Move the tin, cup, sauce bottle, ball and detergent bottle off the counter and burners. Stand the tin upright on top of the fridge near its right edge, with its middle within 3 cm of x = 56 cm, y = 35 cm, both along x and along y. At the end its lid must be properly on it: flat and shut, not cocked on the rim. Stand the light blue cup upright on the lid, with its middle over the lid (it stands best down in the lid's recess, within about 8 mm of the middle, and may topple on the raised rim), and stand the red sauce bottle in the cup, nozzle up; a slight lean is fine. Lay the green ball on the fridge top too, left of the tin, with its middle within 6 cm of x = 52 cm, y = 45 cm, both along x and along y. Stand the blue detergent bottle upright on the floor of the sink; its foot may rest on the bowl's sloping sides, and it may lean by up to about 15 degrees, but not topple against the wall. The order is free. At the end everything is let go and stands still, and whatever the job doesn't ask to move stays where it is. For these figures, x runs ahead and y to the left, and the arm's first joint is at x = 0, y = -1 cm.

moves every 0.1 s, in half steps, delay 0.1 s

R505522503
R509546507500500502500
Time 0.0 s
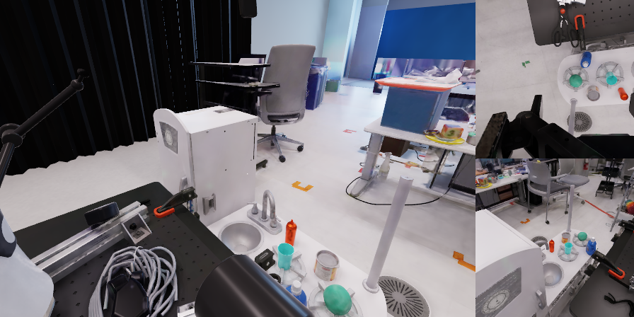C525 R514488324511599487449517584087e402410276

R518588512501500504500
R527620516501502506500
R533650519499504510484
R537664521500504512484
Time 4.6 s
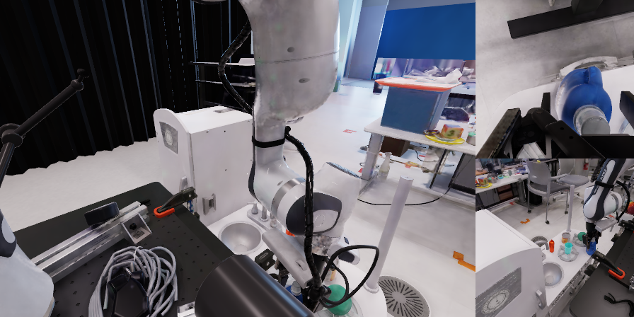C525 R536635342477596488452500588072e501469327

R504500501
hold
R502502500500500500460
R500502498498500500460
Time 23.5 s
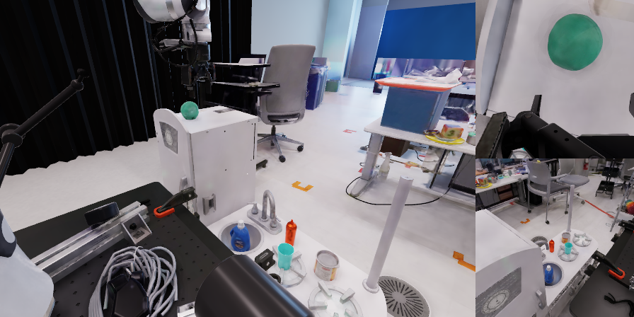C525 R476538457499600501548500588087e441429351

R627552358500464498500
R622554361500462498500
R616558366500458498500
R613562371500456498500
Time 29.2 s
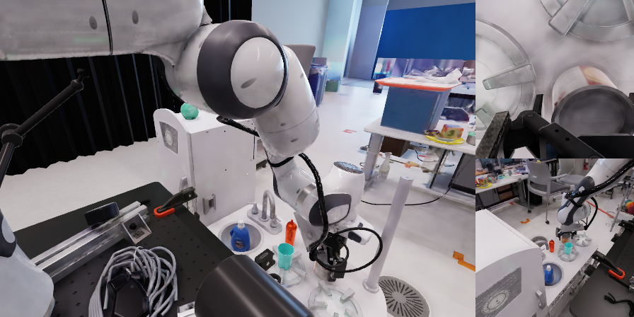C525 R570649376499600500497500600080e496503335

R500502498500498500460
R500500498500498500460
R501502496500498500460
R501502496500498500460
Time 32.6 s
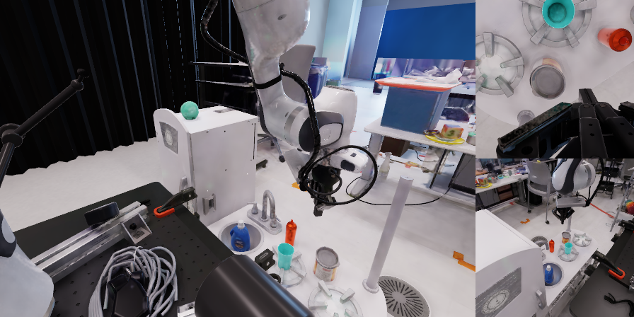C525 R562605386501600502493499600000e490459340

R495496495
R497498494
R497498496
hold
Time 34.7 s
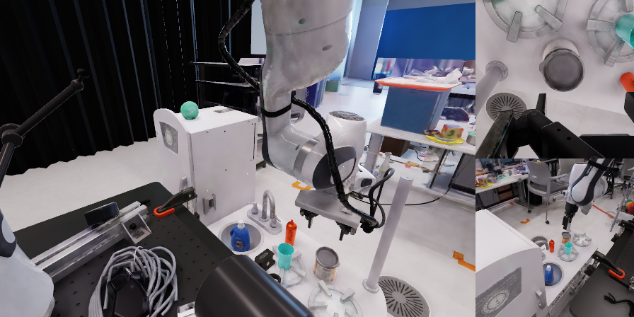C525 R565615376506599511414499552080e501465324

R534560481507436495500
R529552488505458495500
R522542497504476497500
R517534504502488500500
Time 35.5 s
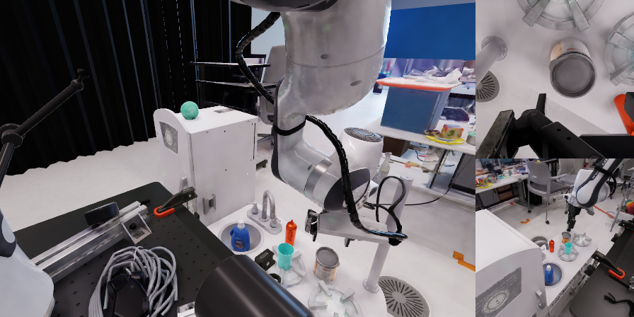C525 R569621374504598517402500522080e506473314

R507518495
R505510495
R504502497
hold
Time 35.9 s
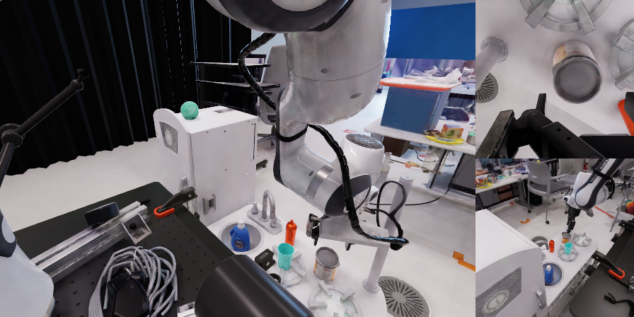C525 R570624374504598517402500521080e507476315

R498496498
R496496499
R494496499
R494496499
R496496499
R496496499
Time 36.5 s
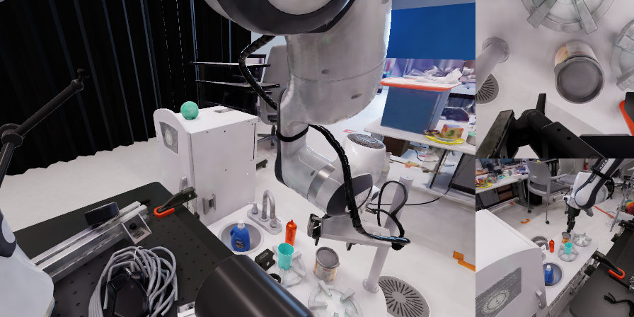C525 R570624374503599517402500521080e507476315

R495496497
R497496496
R497496496
R497496496
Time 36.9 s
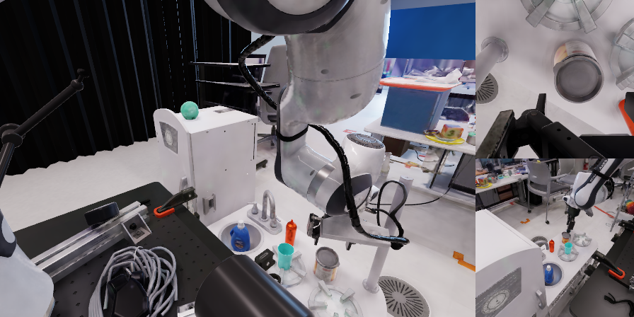C525 R570624374503599517402500521080e507476315

R498516498
R498536500
R499554504
R502568512
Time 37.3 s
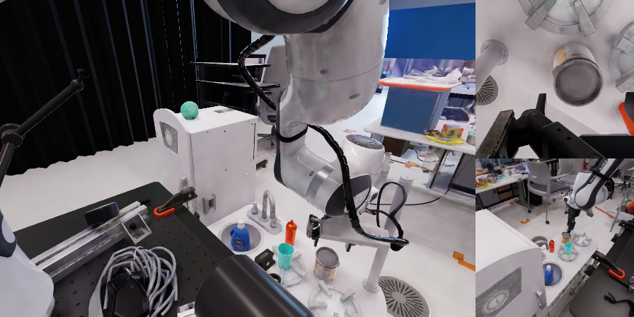C525 R569625373503599516402499521080e507478316

R508572517
R517572520
R519560518
R520550515
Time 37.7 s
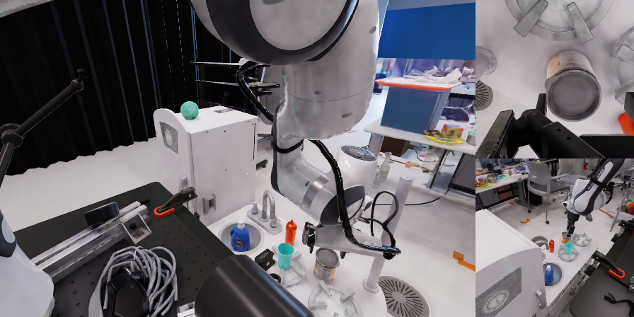C525 R567633374502599515402499521080e507483317

R520536513
R520526511
R518520510
R515518508
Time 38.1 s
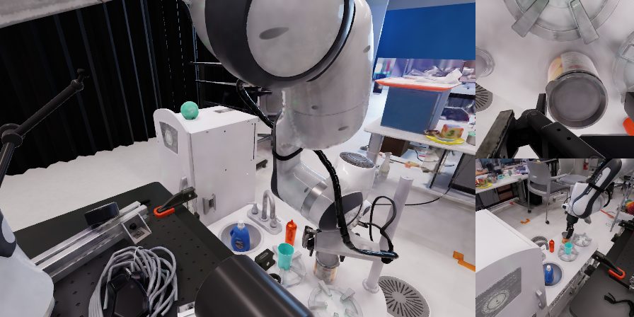C525 R568635375502599515402499521080e506487317

R513518508
R511518506
R507514505502500498460
R505510505502500498460
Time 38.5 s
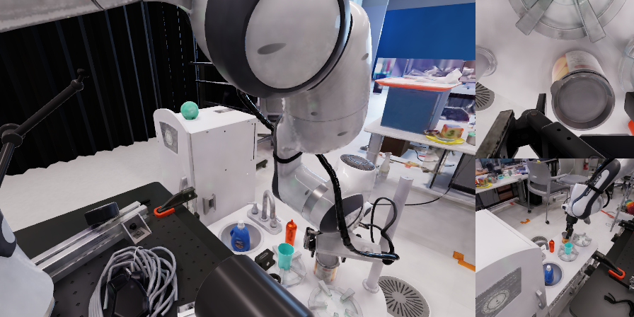C525 R569637375503599516402500521078e506488318

R503502504502500500460
R503498504502500500460
R500498502502500500460
R496498503502500500460
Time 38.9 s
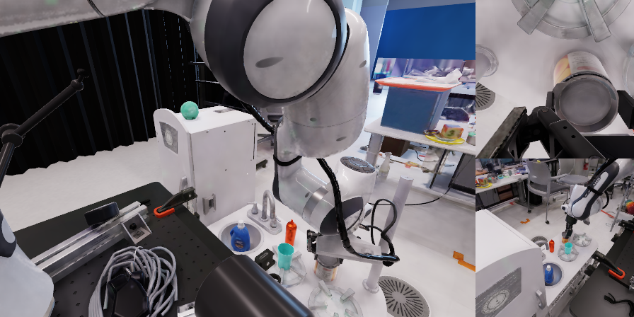C525 R570638375504599516402500521064e506490318

R496498503502500500460
R496498503
R496498503
R498498500
hold
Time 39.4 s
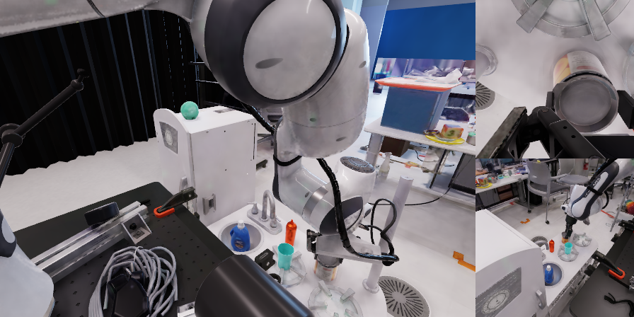C525 R570638376504599516402500521064e506490318

hold
hold
hold
hold
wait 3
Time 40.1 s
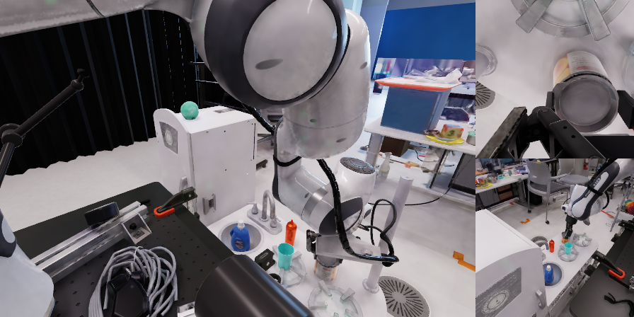C525 R570638376504598517402500521064e506490317

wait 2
R498492498
R495486497
R493480495494500501490
R493474493490500503490
R497470490482500505490
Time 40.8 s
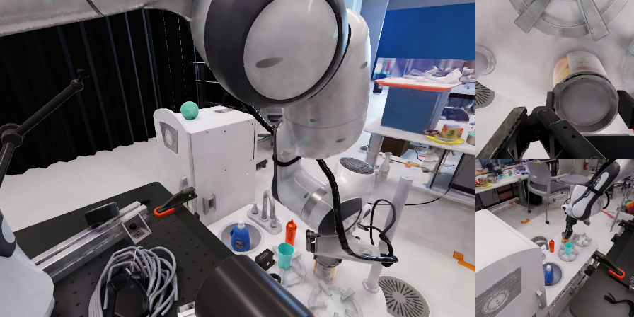C525 R570637376504598517402500521064e506489318

R498470488473500506490
R498474484465502507490
R502476484461502508490
R508480487464504505490
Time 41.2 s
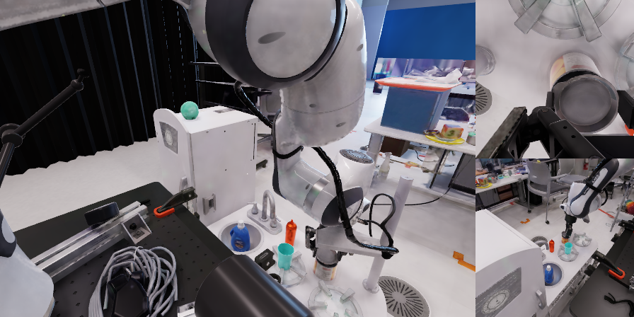C525 R568635375500600508402499520064e505487321

R514484488470504502490
R514490488478504501490
R514492488482504501490
R512494488486504500490
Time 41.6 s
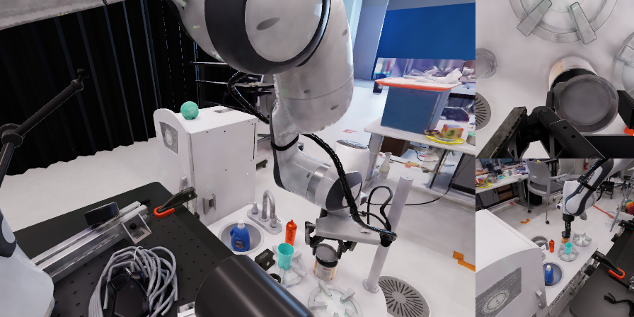C525 R568634375499600500402499520064e503486326

R513496490488504500490
R511496492490504499490
R510496497492502499490
R506498499
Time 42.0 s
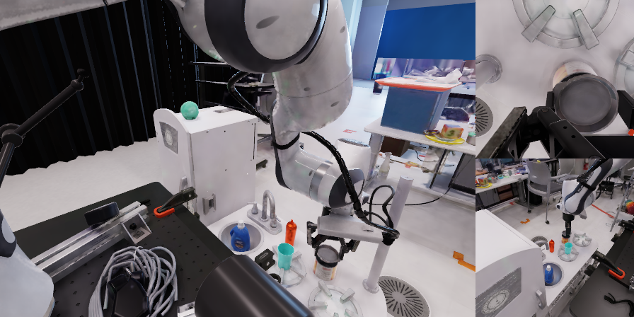C525 R569633374499600496402499521064e503486327

hold
hold
R500504498
R500504498
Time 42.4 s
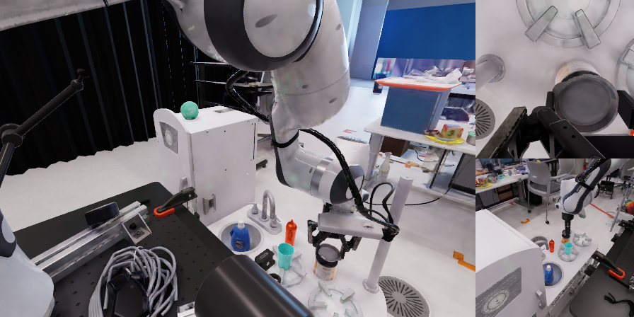C525 R570633374499600494402500521064e502486328

R500504500
hold
hold
hold
hold
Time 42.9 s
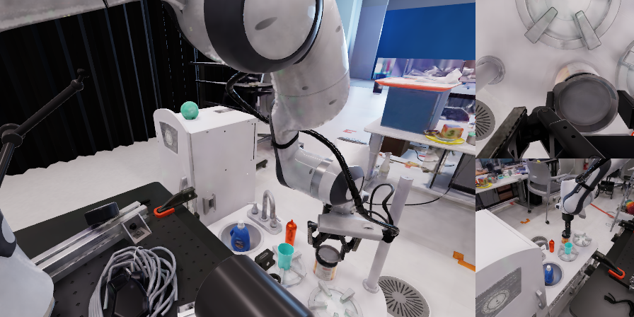C525 R570633374499600494402500521064e502487328

hold
R500508502
R501518504
R501524504
R501528504
R501524504
R501518506
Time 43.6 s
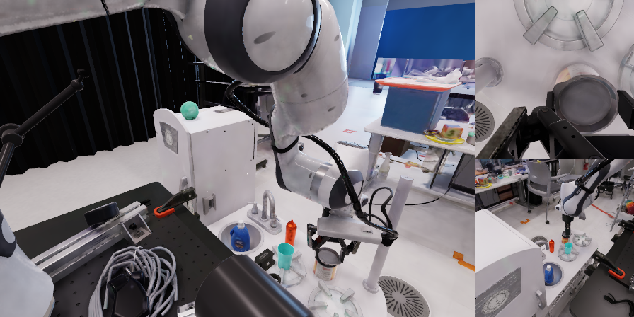C525 R570636373499600494402500522064e502489328

R501510506
R501506506
R497506507
R497508505
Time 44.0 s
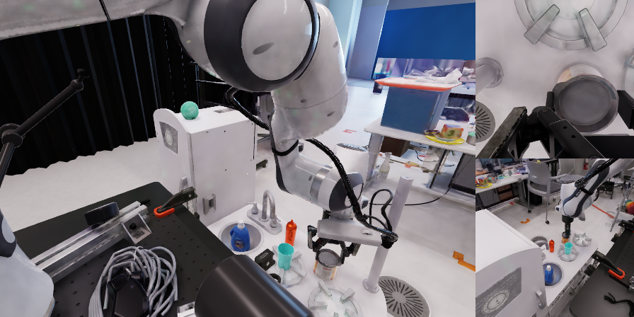C525 R570637373499600494402500522064e502491328

R497508505
R497508505
R495508505500500500523
R495508505500500500523
R495508505500500500523
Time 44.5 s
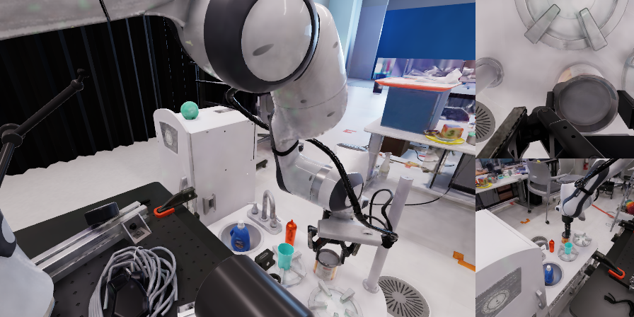C525 R570637374499600494402500522070e502491328

R499504504502500500517
R505496503502500500508
R508490501
R506490499
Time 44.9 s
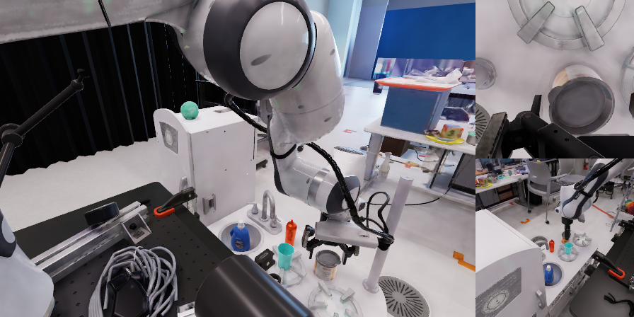C525 R570639374499600494402500521087e502493328

R502492498
R499494496
R497494496
R497494496
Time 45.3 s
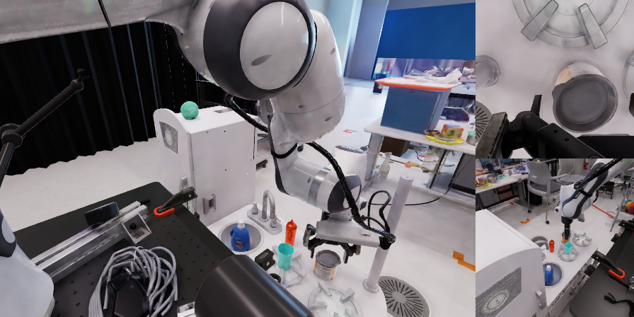C525 R570639374499600494402500522087e502493328

R498494498
R496494501
R496496501
R494496499
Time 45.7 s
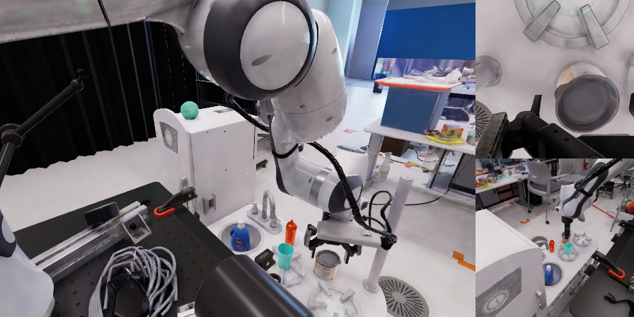C525 R571638374499600495402500522087e502492328

R494498499
R494498499
hold
hold
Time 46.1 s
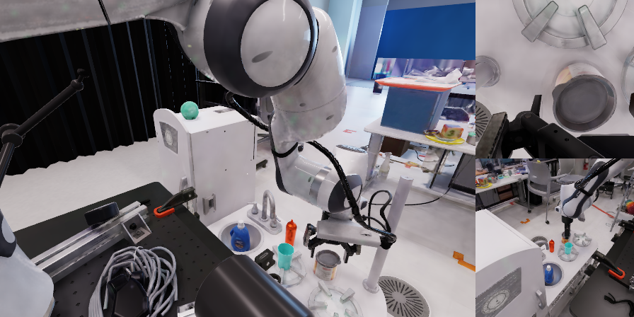C525 R570638374499600495402500521087e502492328

hold
hold
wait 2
R500500500500500498495
R500500500500500498495
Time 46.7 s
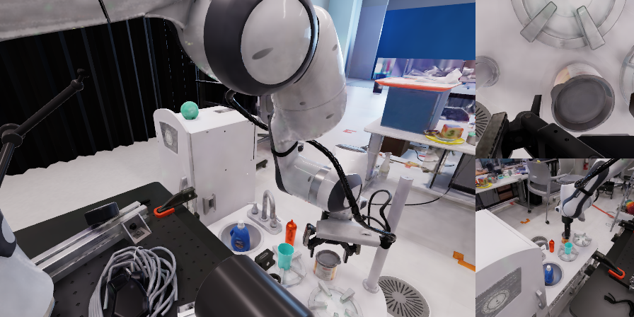C525 R570638374499600495402500521087e502491328

R498498500500500500492
R496496501498500500495
R498496500498500500490
R498496500498500500495
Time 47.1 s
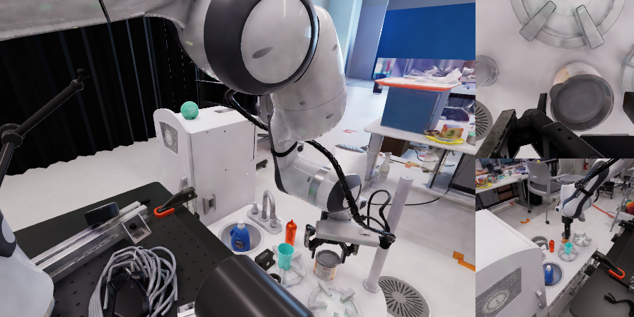C525 R569638374499600495402500521078e502491328

R498498500498500500495
hold
hold
hold
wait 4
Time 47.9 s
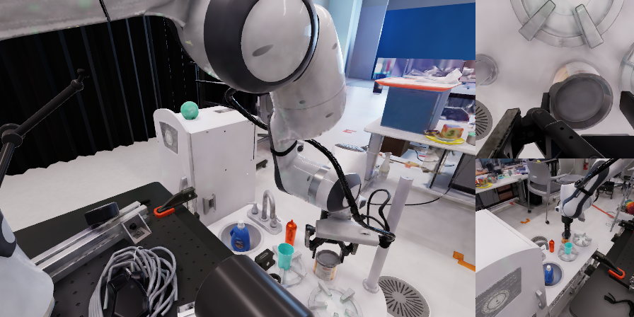C525 R569637375499600495402500521072e502491328

hold
hold
R499500496
R499500496
R499500496
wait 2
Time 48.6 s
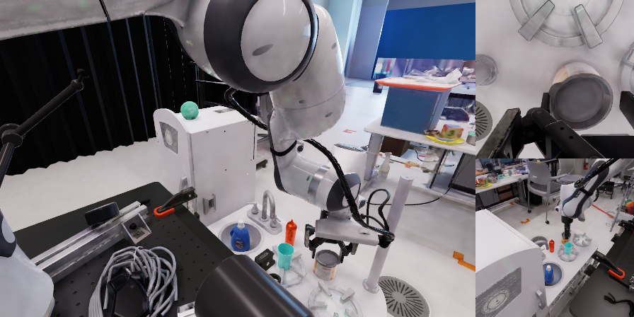C525 R569638375499600495402500521072e502491328

hold
hold
R502500500500500500493
R502500500500500500493
R502500500500500500495
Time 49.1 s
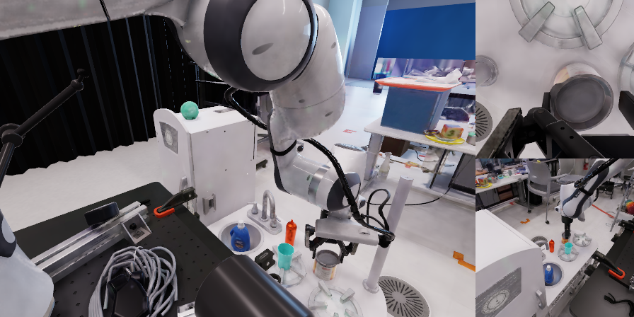C525 R569637374499600494402500521065e502491328

hold
hold
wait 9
R500498502502500500522
R500494502502500500522
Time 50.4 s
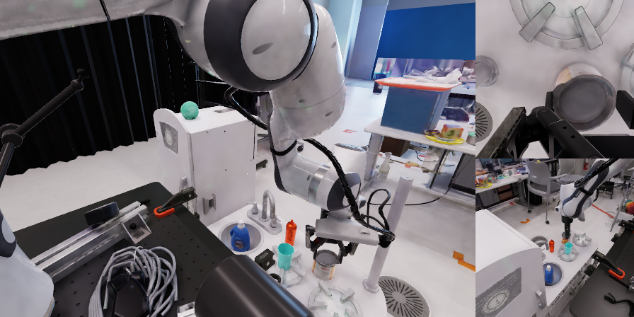C525 R569637374499600494402500521068e502490328

R498488500502508500519
R496482499502514500510
R494476499504536497500
R490472497506554497500
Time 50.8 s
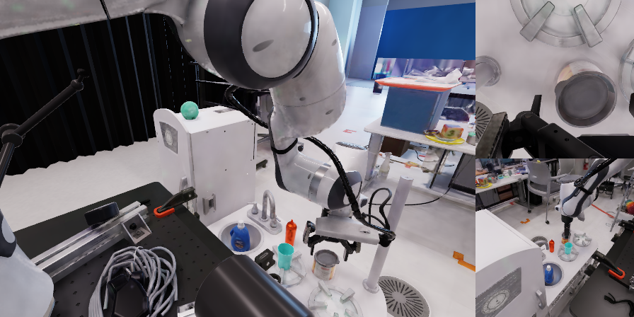C525 R570636375499600495403500526087e502489328

R490472497509576495500
R490472499511588492500
R492476499509596491500
R492478499508598489500
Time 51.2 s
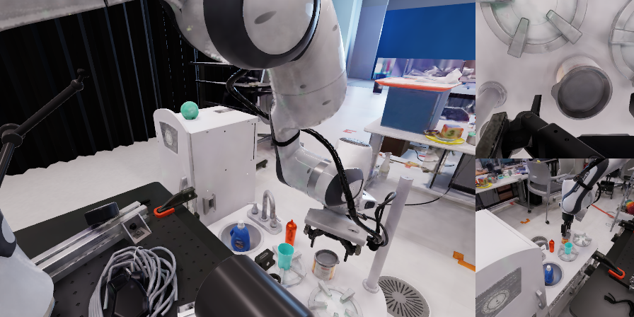C525 R569633375498600499420499560087e502485329

R492480499506600487500
R490482499506600485500
R492486499504600485500
R492488499504600485500
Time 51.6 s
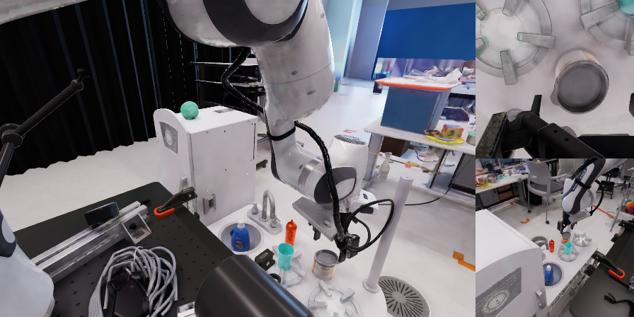C525 R569630376504600501466500594087e498481335

R493490497502602484500
R493494497500602484500
R495496497498598484492
R496498499498596484492
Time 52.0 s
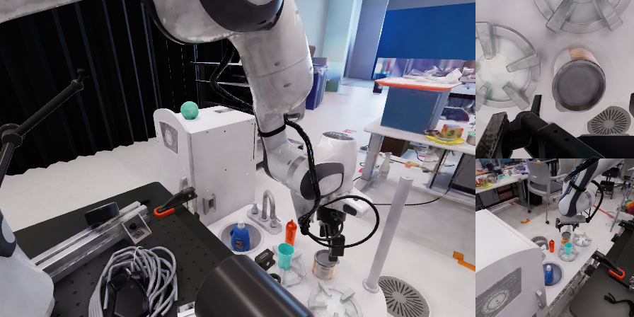C525 R569629376509600498512501599086e493480342

R497502496498584486494
R495508493496572488500
R494514489495552493500
R496518486495536497500
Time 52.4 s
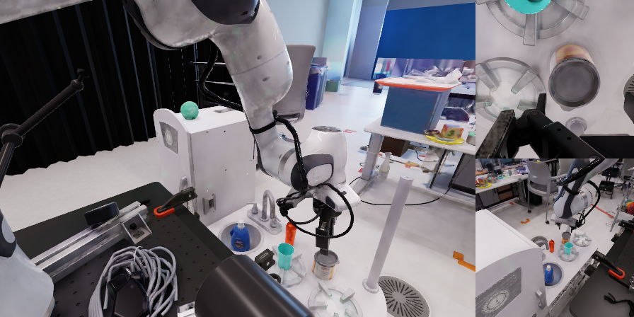C525 R569627377513599493552499585079e487480350

R496520488496520499500
R499520490498510500500
R501520492
R499520494
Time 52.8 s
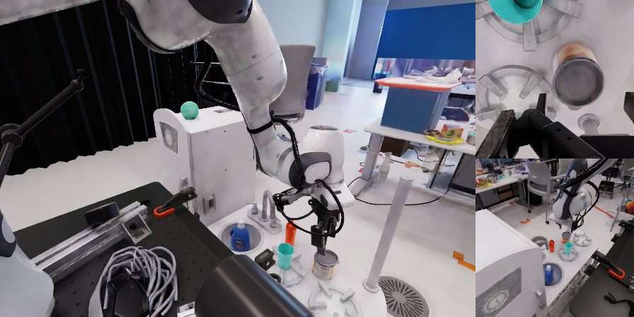C525 R569626376514599490562499579079e485480352

R499520496
R500518498
R502514500
R502508502
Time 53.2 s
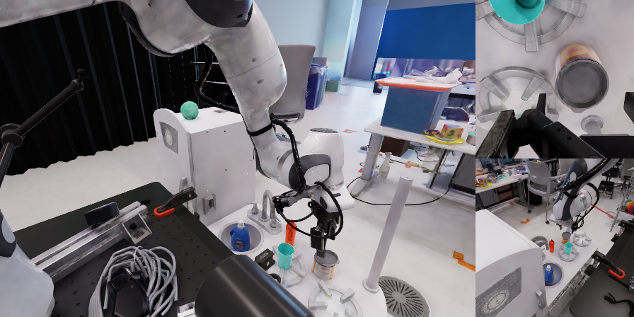C525 R568628376513599489562500578079e485482352

hold
hold
hold
hold
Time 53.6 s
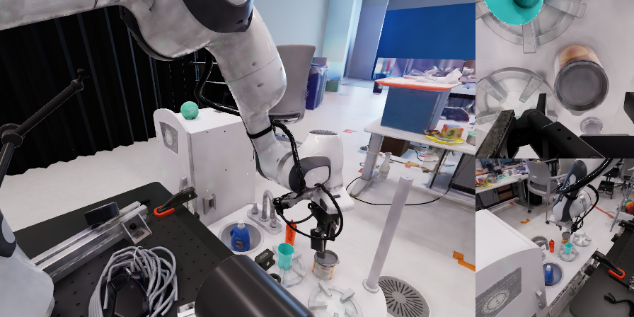C525 R569629376513599489562500579079e485483352

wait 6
R498514498500496500500
R500530498500492500500
R501542496500492500500
R506552497500492500500
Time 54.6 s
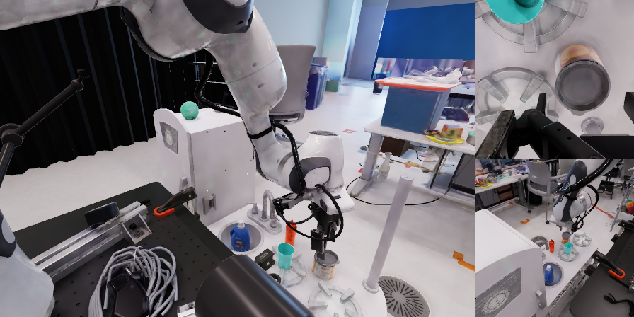C525 R568631375513599489562501579079e485484352

R508546501502494498500
R511540505502494498500
R511526508502494498500
R510518511504494497500
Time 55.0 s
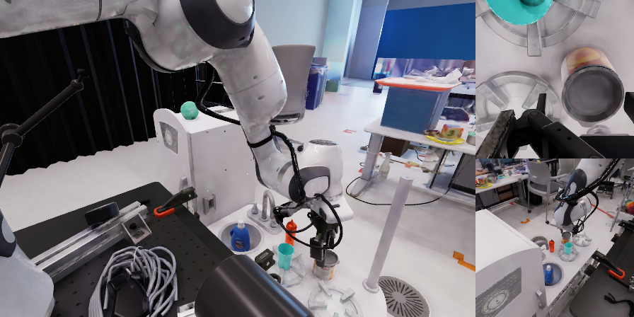C525 R568636374513598488561502579079e486488351

R510512511504494497500
R507510509
R507508509
R505510509
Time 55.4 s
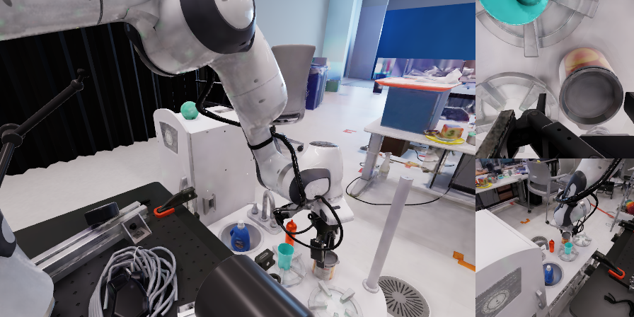C525 R569636374513599489561501579079e486490351

R505508507502496498460
R505508503502496498460
R506504501500498498460
R504502499500498498460
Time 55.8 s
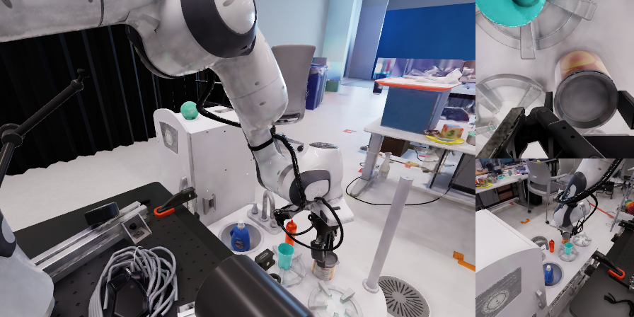C525 R569637375513599490560501580065e486490350

R502502500500500498460
R500502500500500498460
R500502498500500500460
hold
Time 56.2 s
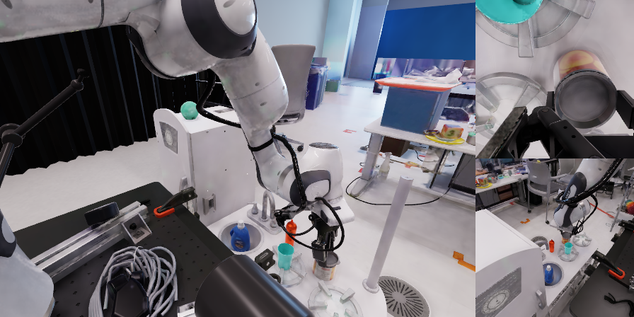C525 R570637375514599490559500581064e487491350

R498496498
R498490498500500502490
R496486499505500507490
R496482499508500511490
R494480499512502516490
R492478501513502520490
R488478504514500524490
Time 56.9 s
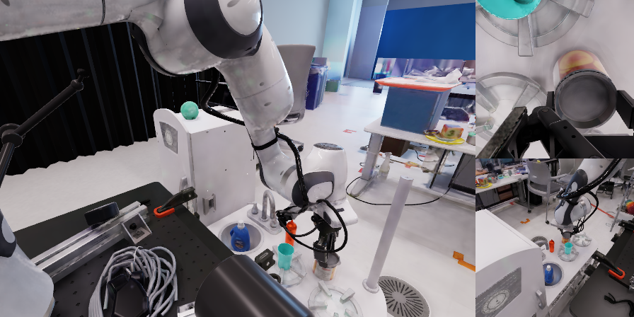C525 R570637375510599494559498581064e490490347

R487480506514500526490
R485482508511500523490
R483482508509500521490
R483484508506500515490
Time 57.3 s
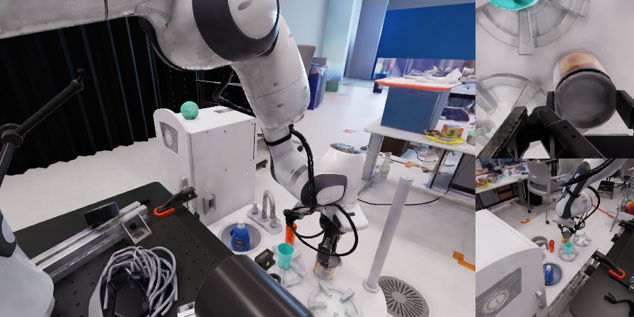C525 R571637375503600500559498580064e494489342

R481484509504500512490
R481484507501500510490
R481484507499500510490
R482484505499500508490
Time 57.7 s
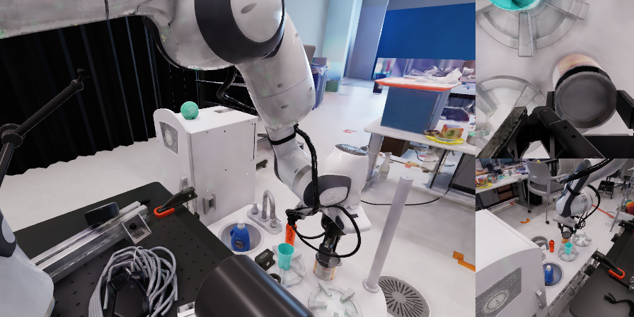C525 R570636375500600502559499581064e495489341

R488484504
R494490501
R493496497
R495500493
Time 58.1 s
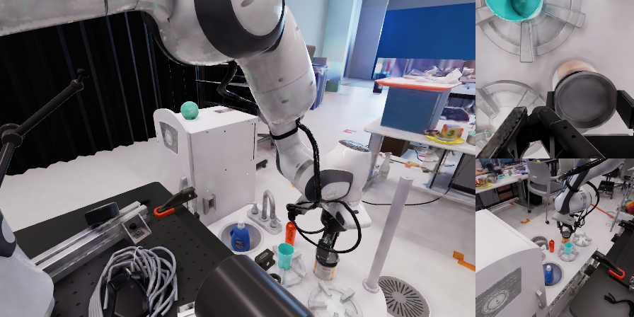C525 R569634377497600502559500581064e495487341

R495502491
R499500492
R501498494
R503498495
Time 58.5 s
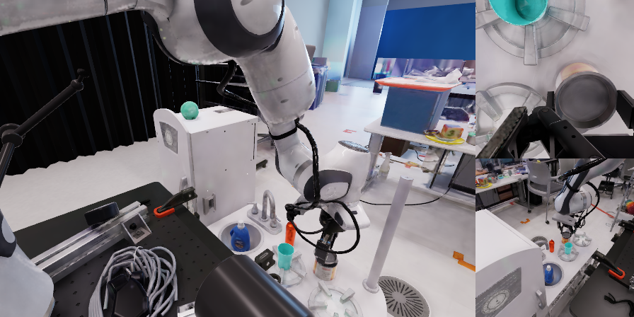C525 R568635376497600502559501581064e495487341

R504498497
hold
hold
hold
